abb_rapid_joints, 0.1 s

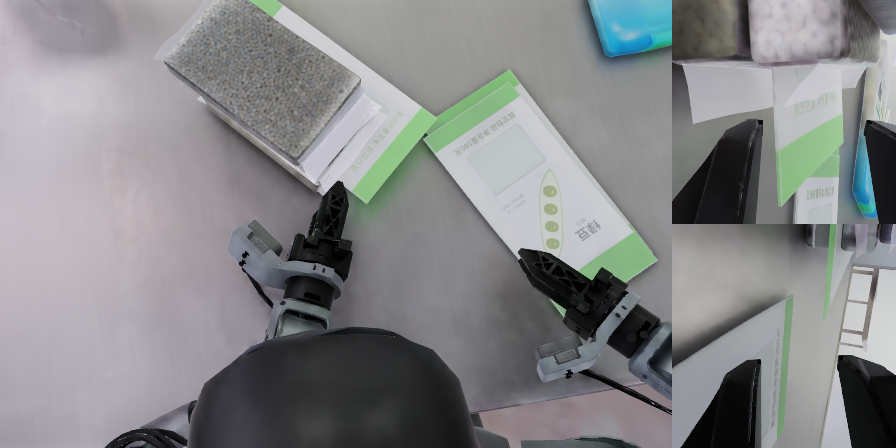R joints 32 -73 5 -11 -51 -22 -35, 177 -207 61, 71 61 -34, 26 22 94, 23. L joints -21 23 -66 -22 -81 -47 37, 269 -11 59, 90 -32 -30, 20 -31 93, 32. Camera 111 6 687, 20 -2 -98, -12 -99 0
T_ROB_R: MoveAbsJ [31.7,-73.4,5.5,-10.7,-51.4,-22.3,-35.1], vmax, fine, tool0;
T_ROB_R: g_MoveTo 23.4;
T_ROB_L: MoveAbsJ [-20.6,23.2,-65.8,-21.7,-80.7,-46.8,37.2], vmax, fine, tool0;
T_ROB_L: g_MoveTo 31.6;

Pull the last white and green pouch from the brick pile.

T_ROB_R: MoveAbsJ [26.5,-72.1,8.3,-11.1,-51.0,-22.9,-32.0], vmax, fine, tool0;
T_ROB_R: g_MoveTo 23.7;
T_ROB_L: MoveAbsJ [-19.0,23.5,-66.2,-19.4,-83.0,-47.3,31.1], vmax, fine, tool0;
T_ROB_L: g_MoveTo 32.4;
